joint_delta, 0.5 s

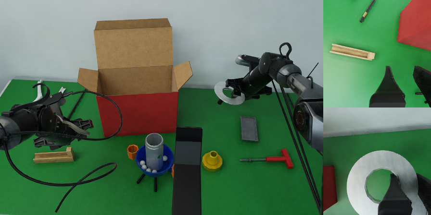R joints 7 129 -106 12 46 1, 541 -212 89, 42 19 -89, 3 -98 -20, 32. L joints -5 73 -39 -4 28 -25, 302 265 136, 52 -8 -85, 28 -93 25, 41. Camera -196 11 752, 71 3 -70, 5 -100 0

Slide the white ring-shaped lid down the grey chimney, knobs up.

R508377611633514502489 L478460483405521446501
